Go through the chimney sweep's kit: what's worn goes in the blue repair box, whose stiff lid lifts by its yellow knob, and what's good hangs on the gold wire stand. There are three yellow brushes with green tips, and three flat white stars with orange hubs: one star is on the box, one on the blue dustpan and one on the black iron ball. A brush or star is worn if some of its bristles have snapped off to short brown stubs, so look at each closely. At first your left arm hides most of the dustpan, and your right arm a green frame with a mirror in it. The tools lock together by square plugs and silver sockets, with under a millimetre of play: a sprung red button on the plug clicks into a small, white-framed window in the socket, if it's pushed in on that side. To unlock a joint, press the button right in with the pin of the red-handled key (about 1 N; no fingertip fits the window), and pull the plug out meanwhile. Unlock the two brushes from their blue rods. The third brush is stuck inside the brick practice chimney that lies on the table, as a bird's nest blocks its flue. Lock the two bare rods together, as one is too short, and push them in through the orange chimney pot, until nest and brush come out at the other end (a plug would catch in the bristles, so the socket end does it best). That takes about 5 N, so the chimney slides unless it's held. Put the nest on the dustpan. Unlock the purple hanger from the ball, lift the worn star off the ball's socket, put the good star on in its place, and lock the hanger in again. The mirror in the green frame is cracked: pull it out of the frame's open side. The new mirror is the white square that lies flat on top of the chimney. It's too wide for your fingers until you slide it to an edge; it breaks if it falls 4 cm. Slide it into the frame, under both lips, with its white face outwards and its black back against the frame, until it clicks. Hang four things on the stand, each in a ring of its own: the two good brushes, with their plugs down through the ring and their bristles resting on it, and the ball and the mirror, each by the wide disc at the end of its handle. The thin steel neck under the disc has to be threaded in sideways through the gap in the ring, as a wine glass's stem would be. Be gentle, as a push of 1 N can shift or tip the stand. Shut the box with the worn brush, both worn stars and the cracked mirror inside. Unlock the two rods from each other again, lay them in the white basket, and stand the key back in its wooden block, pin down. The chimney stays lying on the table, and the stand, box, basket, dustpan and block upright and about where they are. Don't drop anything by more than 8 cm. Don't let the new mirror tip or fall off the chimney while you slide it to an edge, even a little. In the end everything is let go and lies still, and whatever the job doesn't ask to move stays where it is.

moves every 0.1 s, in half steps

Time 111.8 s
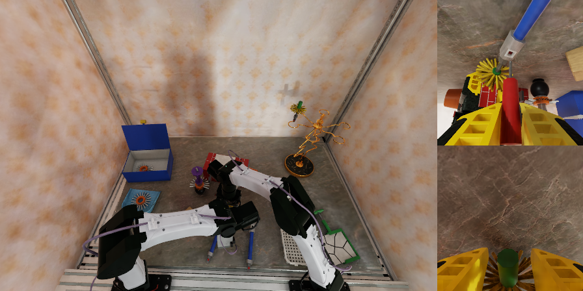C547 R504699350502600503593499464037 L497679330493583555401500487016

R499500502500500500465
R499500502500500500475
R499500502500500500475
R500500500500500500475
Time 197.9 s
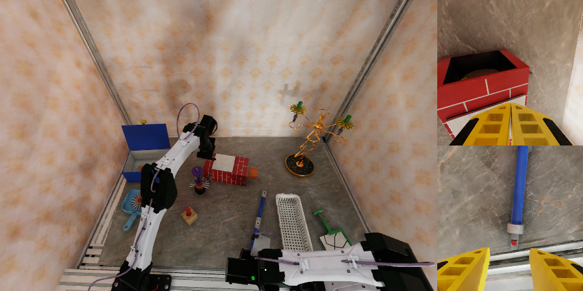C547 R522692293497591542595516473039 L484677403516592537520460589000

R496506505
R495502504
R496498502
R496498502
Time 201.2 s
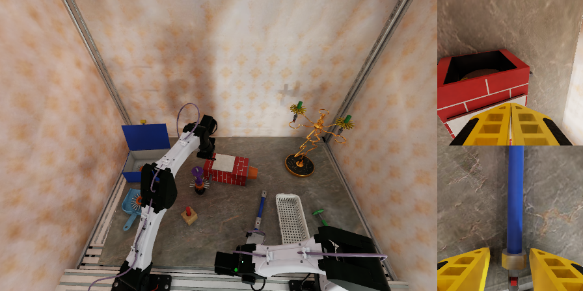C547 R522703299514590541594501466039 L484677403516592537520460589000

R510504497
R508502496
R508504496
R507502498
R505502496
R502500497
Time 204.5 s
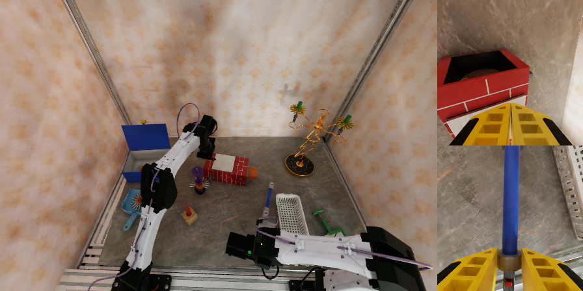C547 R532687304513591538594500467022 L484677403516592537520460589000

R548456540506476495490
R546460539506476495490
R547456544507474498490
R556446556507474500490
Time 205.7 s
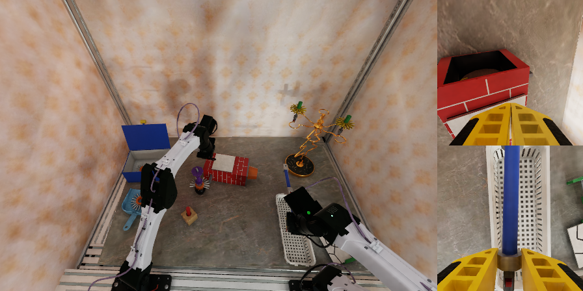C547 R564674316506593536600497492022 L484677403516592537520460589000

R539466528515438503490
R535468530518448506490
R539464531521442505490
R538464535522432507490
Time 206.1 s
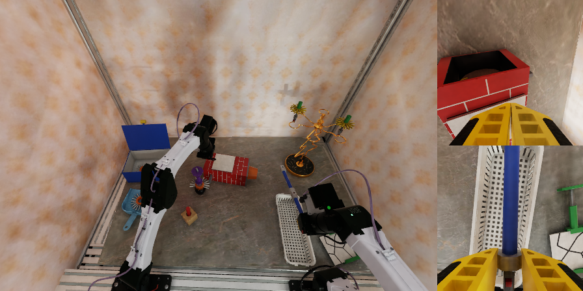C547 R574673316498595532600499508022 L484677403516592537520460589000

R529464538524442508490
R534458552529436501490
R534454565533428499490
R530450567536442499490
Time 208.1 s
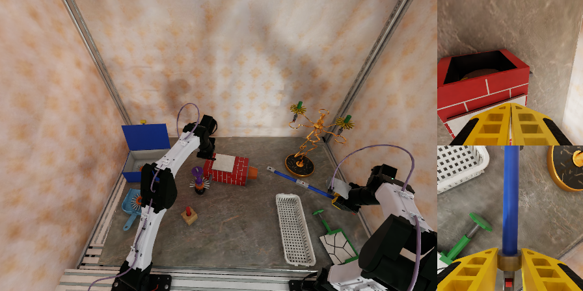C547 R612676344481589542552473581022 L484677403516592537520460589000

R540454611544456487490
R535464612541454491490
R531466614539452491490
R527464606538458493490
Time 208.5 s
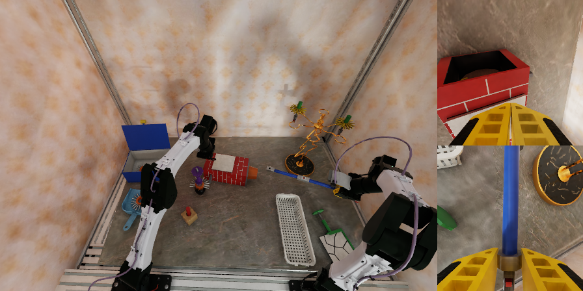C547 R618678357475587543535466587022 L484677403516592537520460589000

R515482588536464494490
R502492566534470495490
R502492566535474496490
R502494561535480496490
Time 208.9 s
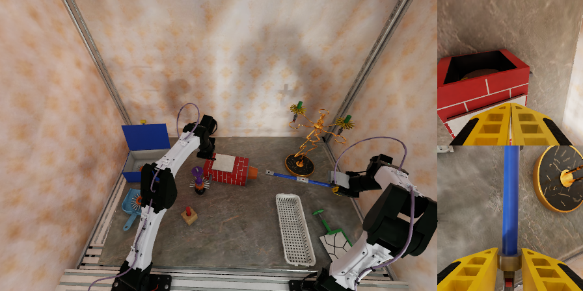C547 R619683361471586542526465590022 L484677403516592537520460589000

R501492560536484494490
R498490553536488494490
R495492548532488496490
R495490548531490498490
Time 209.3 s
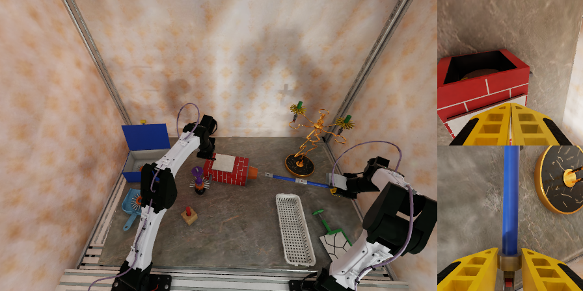C547 R620686362472585544523461589022 L484677403516592537520460589000

R498486550532490496490
R497488548531490498490
R494490545530490500490
R497486545528490498490
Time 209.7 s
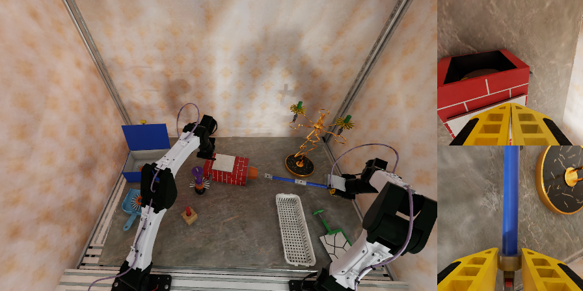C547 R620688363473585546522459589022 L484677403516592537520460589000

R495480544528490498490
R495476544527490500490
R495474544527492500490
R495472541527492500490
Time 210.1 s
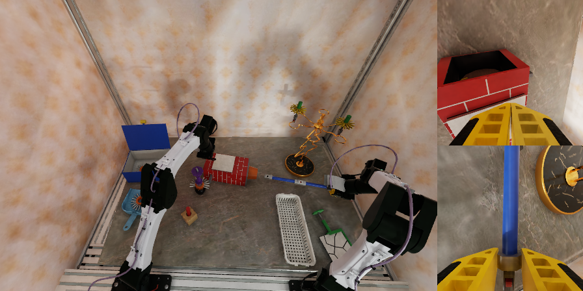C547 R620689363474584547522458588022 L484677403516592537520460589000

R495472541526492502490
R496474536523492502490
R498476530520494500490
R499482522516496499490
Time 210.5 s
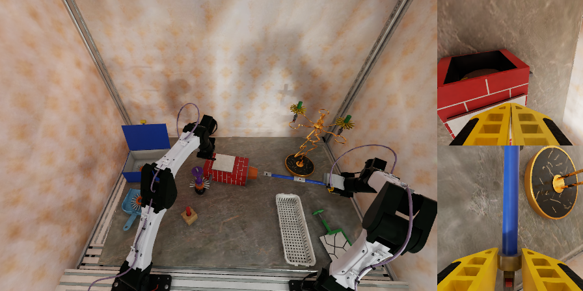C547 R619687367472580552520452585022 L484677403516592537520460589000

R501486516510498500490
R500492507
R502496501
hold
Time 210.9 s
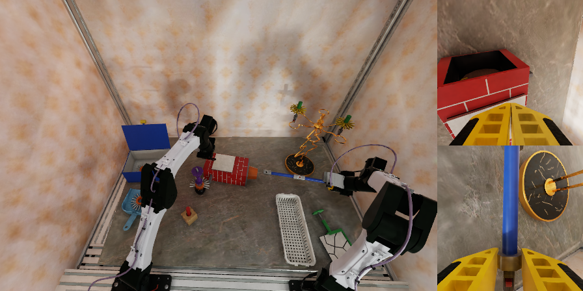C547 R619686368471578555519449584022 L484677403516592537520460589000

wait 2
R496506499497500500490 L500514500
R490514500495500504490 L500526500
R488514499 L502526501
R486520499494500505490 L506526509
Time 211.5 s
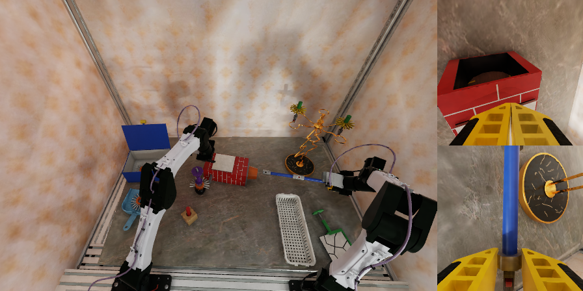C547 R618686369470578554518449584022 L483680401514593534521463591000

R486526499494502505490 L508520513505500496500
R487530498492502507490 L508520513505500496500
R487530498492502507490 L508516513507500498500
R488530496491504509490 L507508515508498496500
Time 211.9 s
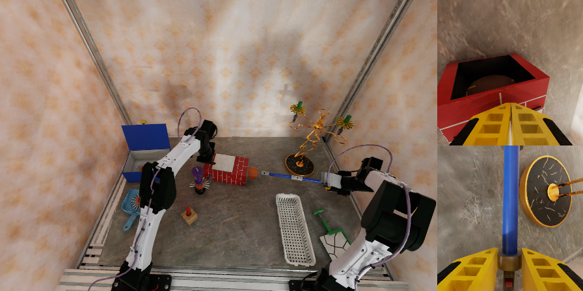C547 R617688369469579554518449584022 L483683401514593534521463591000

R487528498493504510490 L505502514508500496500
R484530498492504511490 L508498513507500498500
R485530497493504510490 L508496513507500498500
R488526496491504509490 L506498512505500496500
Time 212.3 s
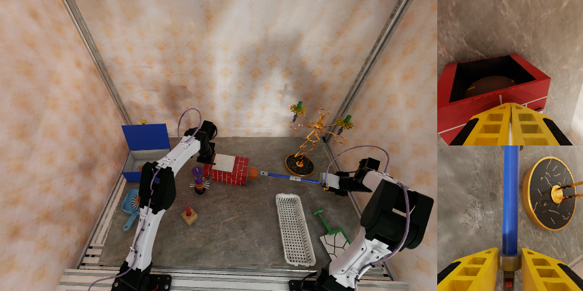C547 R615690369468579553519451585022 L483684402515592535521462590000

R491520496492504507490 L506498512505500496500
R494516495494504505490 L506498509
R495514496494504505490 L504500505
R495514496494504505490
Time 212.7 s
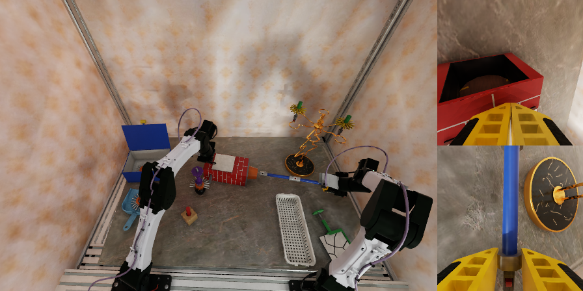C547 R615690369467579552519451585022 L484683403516591537520460589000

R495514496494504505490
R495512496496502505490
R498510496
R498506496
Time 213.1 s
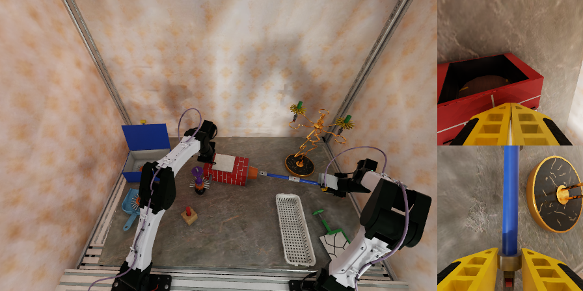C547 R614692369466579551521453586022 L484683403516591537520460589000

R500504497
hold
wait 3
L498504499
L500506497
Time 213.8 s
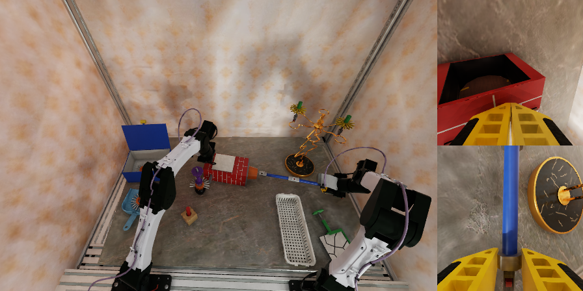C547 R614692369466579551521454586022 L484684403516592537520460590000

L500508497
L498506499
L500510497
L500512497
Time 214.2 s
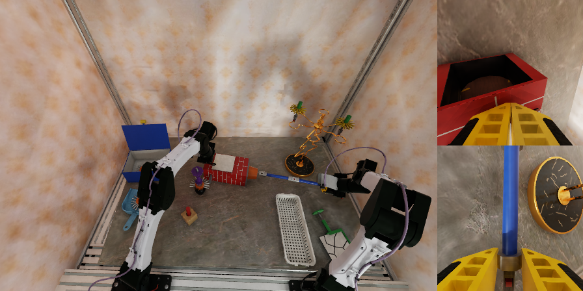C547 R614692369466579551521454586022 L484684403516591538520459589000

L499514494
L498518493
L498520493
L499524492
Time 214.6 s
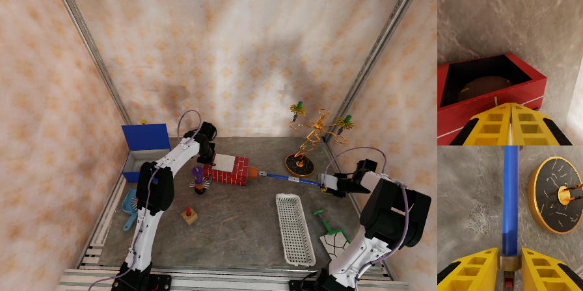C547 R614692369466579551521454586022 L484684403517590539520458588000

L497526490
L498530489495500504500
L497532488493500502500
L497532488492500504500
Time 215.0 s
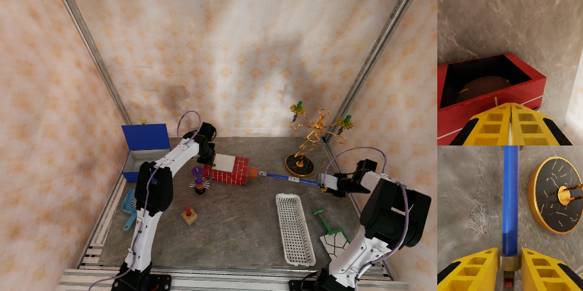C547 R614692369466579551521454586022 L484684403518590541520456588000

L497534488492500504500
L496538485492500504500
L496540485491500506500
L496544482489500505500
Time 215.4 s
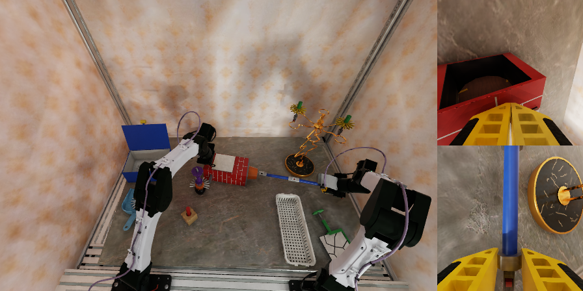C547 R614692369466579551521453586022 L484684403518589542519455587000

L494548481488500506500
L495550479488500506500
L494554478488500506500
L495558476487498508500
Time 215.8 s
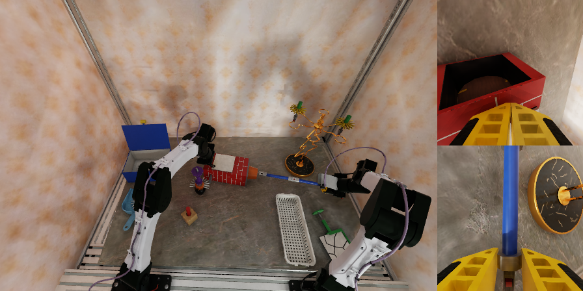C547 R614692369466579551521453586022 L484684403519588543519454586000

L493562475485498507500
L492566474484498508500
L490566473484498508500
L492566474481500509500
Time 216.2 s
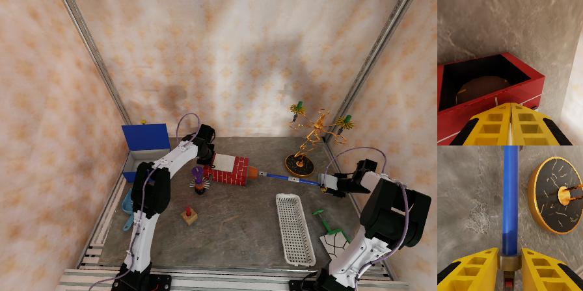C547 R614692369466579551521453586022 L484684403519587545518452586000

R493500502 L492566474481500509500
R488500503498498499490 L490566473481500509500
R486500505498496499490 L492566474480500510500
R482498507 L492566474480500510500
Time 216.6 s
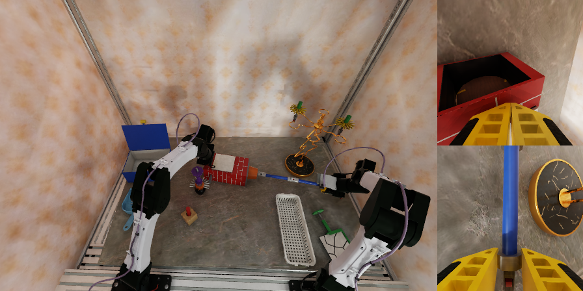C547 R613692369465579551520454586022 L484684403520587545518451586000

R482498507500496500490 L492566474480500510500
R482498507500496500490 L492566474480500510500
R481498506 L490564476481498509500
R475498507 L489564477481498509500
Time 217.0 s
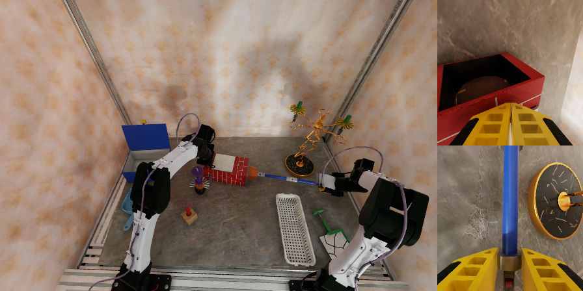C547 R612692370465579551519453586022 L484684403520587545518451586000

R474498506 L489562477481498509500
R468498504497500500490 L491562479481500509500
R462496505 L489562477481500509500
R500500500500500500490 L489562477481500509500
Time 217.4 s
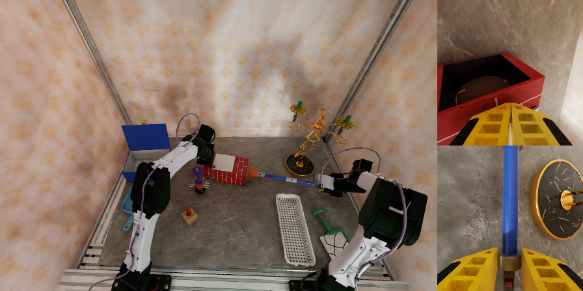C547 R612694370467579551519453586022 L484684403520587545518451586000

R500500500500500500490 L492562477481500509500
L491562479481500509500
L491562479481500509500
R499490502501500498490 L491562479481500509500
R498482503504498498490 L491562479481500509500
R499474504505498496490 L491562479481500509500
R499468504508498496490 L491562479481500509500
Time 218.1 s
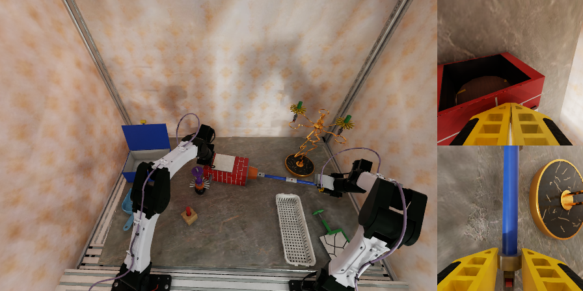C547 R612694370467579551519453586022 L484684403520587545518451586000

R499468504508500496490 L491562479481500509500
R499468504506500495490 L492562477481500509500
R501468506506500495490 L492562477481500509500
R501468506506500495490 L491562479481500509500
R501468506508500496490 L491562479481500509500
R501468506508500496490 L491562479481500509500
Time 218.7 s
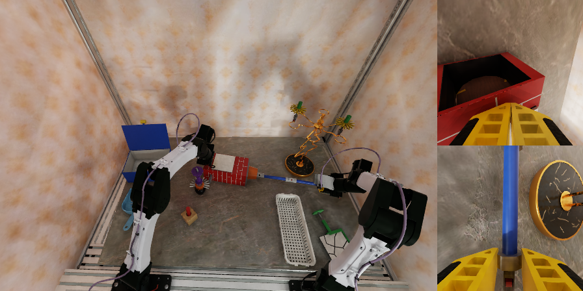C547 R612693370467579551518452586022 L484684403520587545518451586000

R501470506506500495490 L491562479481500509500
R500476503 L491562479481500509500
R500490500 L491562479481500509500
R503500500 L491562479481500509500
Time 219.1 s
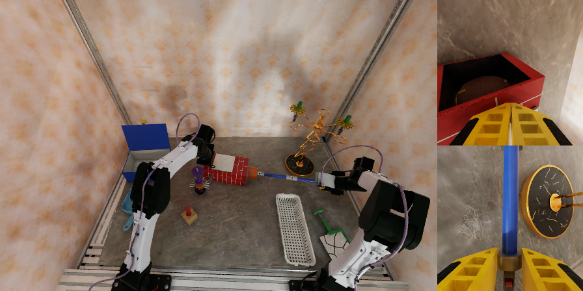C547 R612690371468578554517449584022 L484684403520587545518451586000

L492562477481500509500
R496502502 L492562477481500509500
R490502503499498502490 L491562479481500509500
R489502502 L492562477481500509500
R485502504 L492562477481500509500
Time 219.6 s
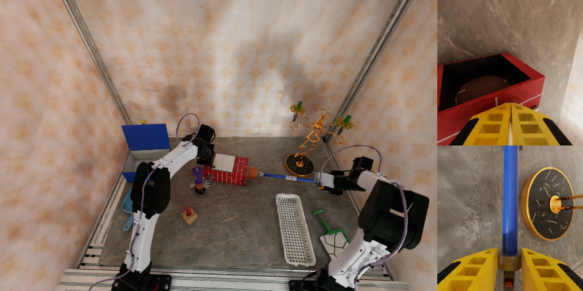C547 R611690371468578553516449584022 L484684403520587545518451586000

R484502505499496502490 L491562479481500509500
R485502504 L492562477481500509500
R490502503 L492562477481500509500
R494502501 L492562477481500509500
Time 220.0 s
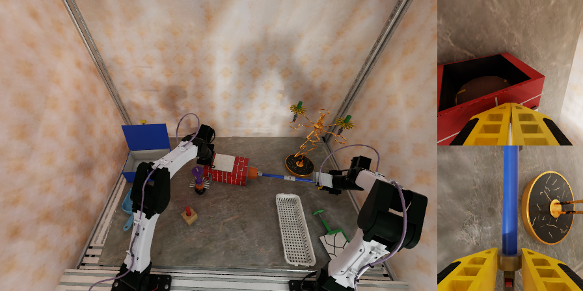C547 R609690372467578553515449585022 L484684403520587545518451586000

R494500501 L491562479481500509500
R494502501 L492562477481500509500
R494502501 L492562477481500509500
R494502501 L491562479481500509500
R494502501 L491562479481500509500
L492562477481500509500
L491562479481500509500
L492562477481500509500
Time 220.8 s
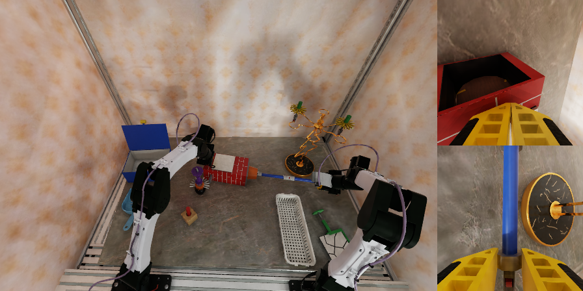C547 R609690372467578553515449585022 L484684403520587545518451586000

L492562477481500509500
L492562477481500509500
R494502501 L492562477481500509500
R488504499498502503490 L492562477481500509500
R486506499 L492562477481500509500
R483508500496504502490 L492562477481500509500
R481508499496504502490 L492562477481500509500
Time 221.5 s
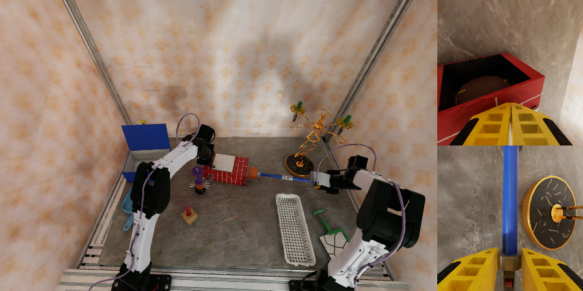C547 R607690372466579552516451586022 L484684403520587545518451586000

R484508498496504502490 L492562477481500509500
R486506499 L492562477481500509500
R487506498497506500490 L492562477481500509500
R488504499 L492562477481500509500
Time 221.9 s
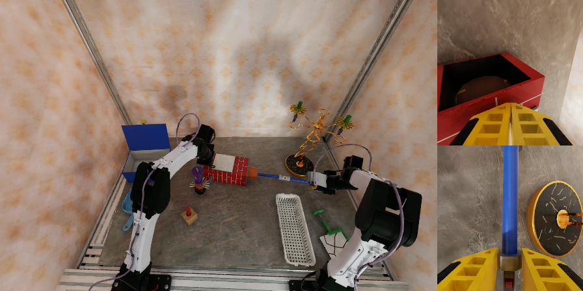C547 R603692372465579550519454587022 L484684403520587545518451586000

R487502501498506499490 L491562479481500509500
R490500503500506497490 L492562477481500509500
R493498502501506496490 L492562477481500509500
R495496504504506495490 L492562477481500509500
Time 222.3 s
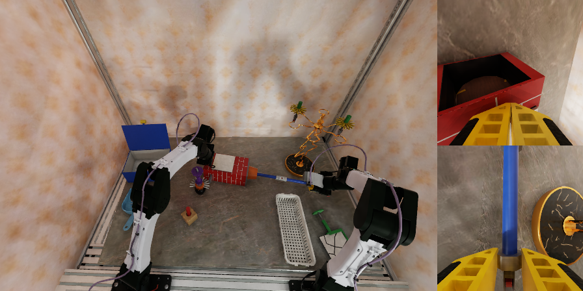C547 R600693371464580548521456588022 L484684403520587545518451586000

R496494505504506495490 L492562477481500509500
R497494508505504494490 L492562477481500509500
R496492509503504492490 L492562477481500509500
R494494508504504491490 L492562477481500509500
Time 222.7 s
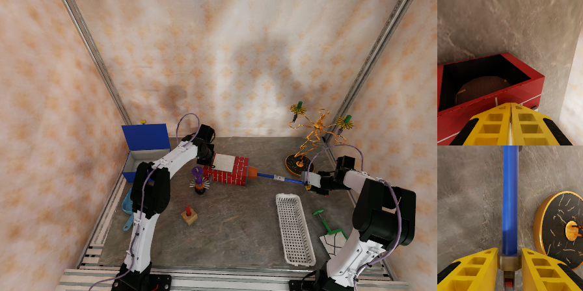C547 R597693372463580548522457588022 L484684403520587545518451586000

R497492508504504491490 L492562477481500509500
R499492509504504491490 L492562477481500509500
R500492510506504492490 L492562477481500509500
R500492510506504492490 L492562477481500509500
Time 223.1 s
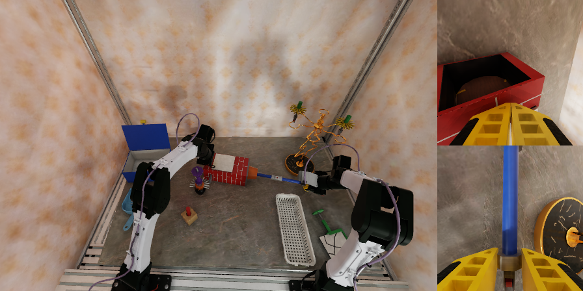C547 R595694372463580547521458588022 L484684403520587545518451586000

R497492510506504492490 L492562477481500509500
R497492510505504489490 L492562477481500509500
R499492512505504489490 L492562477481500509500
R499492512507504490490 L492562477481500509500
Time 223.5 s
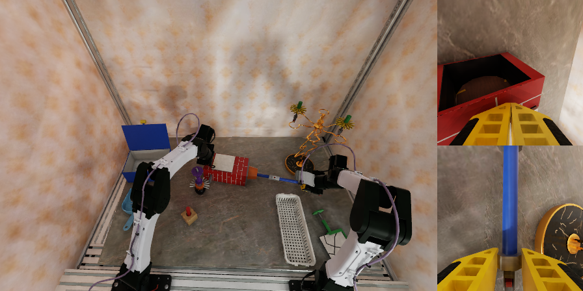C547 R592694373463580547521458588022 L484684403520587545518451586000

R501492513507504490490 L492562477481500509500
R502492511507504490490 L492562477481500509500
R501490513505504489490 L490562476481500509500
R502490514507506488490 L492562477481500509500
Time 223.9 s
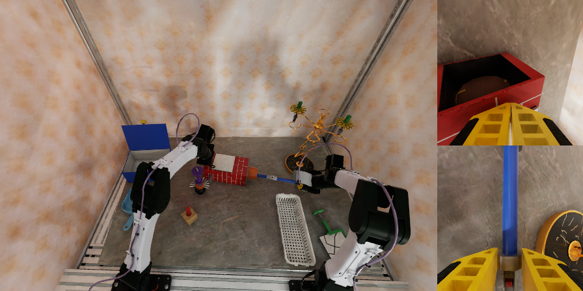C547 R589694373463580546521459589022 L484684403520587545518451586000

R505492514507506488490 L492562477481500509500
R504492515508506489490 L492562477481500509500
R505492514508506489490 L492562477481500509500
R507492515508506489490 L492562477481500509500
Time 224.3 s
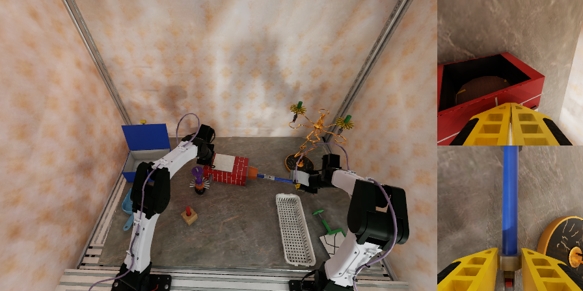C547 R586694373463581546520459589022 L484684403520587545518451586000

R505490516507506488490 L492562477481500509500
R504492515507506488490 L492562477481500509500
R504492515507506488490 L492562477481500509500
R504490515508506489490 L492562477481500509500
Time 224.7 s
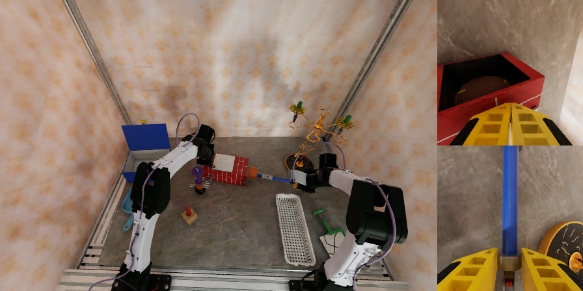C547 R584694374463581546521459589022 L484684403520587545518451586000

R504492515508506489490 L492562477481500509500
R504492515508506486490 L492562477481500509500
R504492515508506486490 L492562477481500509500
R504492515508504486490 L492562477481500509500
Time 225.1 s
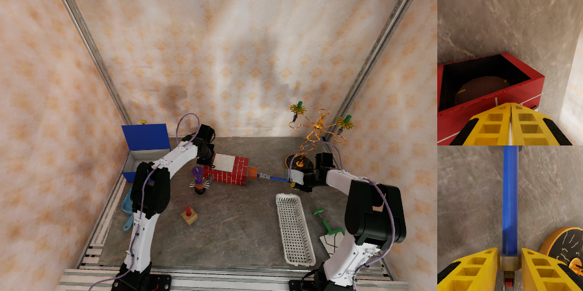C547 R581694375464581546520459589022 L484684403520587545518451586000

R507492515508506489490 L492562477481500509500
R505494514508506489490 L492562477481500509500
R504494515508506489490 L492562477481500509500
R503494517508506489490 L492562477481500509500
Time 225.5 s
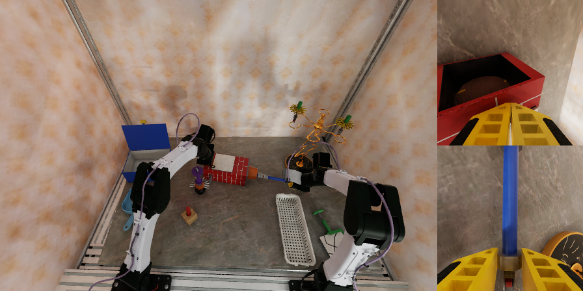C547 R579694375464581546521459589022 L484684403520587545518451586000

R503494517509506487490 L492562477481500509500
R503494517509506487490 L492562477481500509500
R503494517508504489490 L492562477481500509500
R497492520508504489490 L492562477481500509500
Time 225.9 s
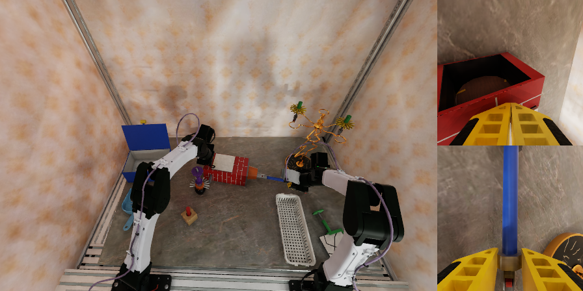C547 R578694375465582546521459589022 L484684403520587545518451586000

R492492521510502490490 L492562477481500509500
R489490522510502490490 L492562477481500509500
R483490523510502490490 L492562477481500509500
R478492523510502490490 L492562477481500509500
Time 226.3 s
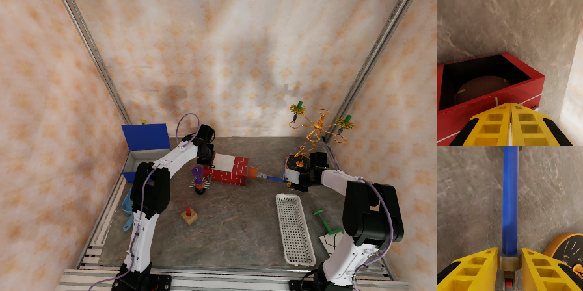C547 R577694375467582546522460589022 L483684403519587546518451585000

R500500500500500500490 L492562477481500509500
R500500500 L493562475482500507500
L493562475481500506500
L493562475481500506500
R502496507504498498490 L493562475481500506500
R505490511508496496490 L493562475481500506500
R508486516511496495490 L493562475480500507500
R509482521515494493490 L493562475481500506500
R509482521515494493490 L493562475481500506500
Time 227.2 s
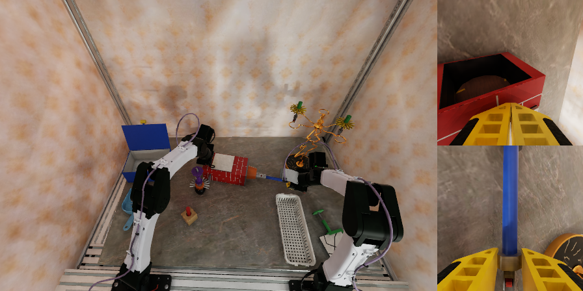C547 R577694375467582546522460589022 L483684403519587546518451585000

R509484521515494493490 L493562475481500506500
R510484520513496492490 L493562475481500506500
R510484520512496494490 L493562475481500506500
R510484520512496494490 L493562475481500506500
